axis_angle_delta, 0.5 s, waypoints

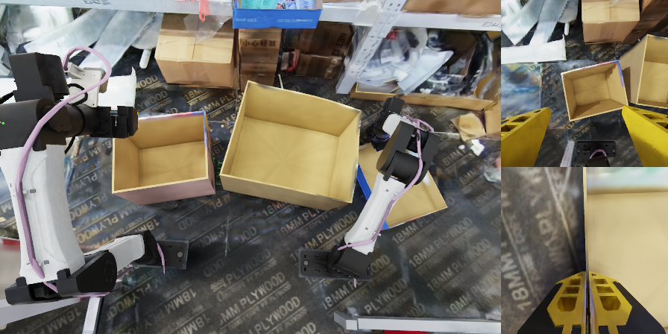R 459 -488 40, 12 -31 -94, -93 -36 0, 2. L 278 317 476, 49 1 -87, 1 -100 0, 94. Camera 7 -5 1042, 30 0 -95, 6 -100 2

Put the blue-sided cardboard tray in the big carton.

right position: -0.8 -0.1 8.6; rotation: 0.95 0.06 -0.29 0.4; gripper: 0.0
left position: 0.0 0.0 0.0
